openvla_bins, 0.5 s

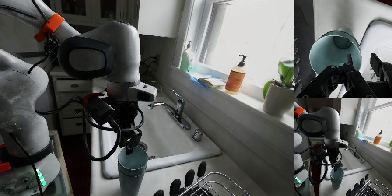R -67 154 447, -3 94 34, -61 -29 74, 37. Camera 493, 11 -90 -42

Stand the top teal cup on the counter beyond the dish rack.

128 128 128 128 128 128 109
